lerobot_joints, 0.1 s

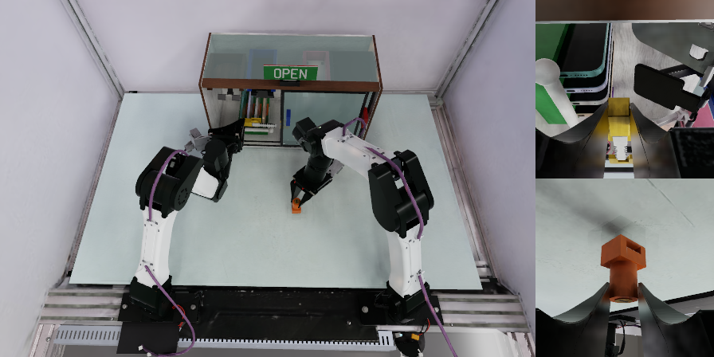R joints 30 119 91 -64 -13 74, 285 -56 63, -14 17 -98, -69 -72 -2, 23. L joints -21 130 57 72 -16 -90, 532 118 104, 100 -9 -1, 1 -1 100, 18. Camera -169 6 955, 51 2 -86, 2 -100 -2
{"right_j1.pos": 30.0, "right_j2.pos": 118.8, "right_j3.pos": 90.5, "right_j4.pos": -64.0, "right_j5.pos": -12.9, "right_j6.pos": 73.7, "right_grip.pos": 27, "left_j1.pos": -21.0, "left_j2.pos": 130.3, "left_j3.pos": 56.7, "left_j4.pos": 72.4, "left_j5.pos": -15.8, "left_j6.pos": -89.7, "left_grip.pos": 21}

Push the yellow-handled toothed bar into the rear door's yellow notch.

{"right_j1.pos": 30.3, "right_j2.pos": 120.6, "right_j3.pos": 90.6, "right_j4.pos": -64.9, "right_j5.pos": -16.4, "right_j6.pos": 73.7, "right_grip.pos": 0, "left_j1.pos": -21.1, "left_j2.pos": 130.0, "left_j3.pos": 56.7, "left_j4.pos": 72.7, "left_j5.pos": -15.9, "left_j6.pos": -89.8, "left_grip.pos": 6}
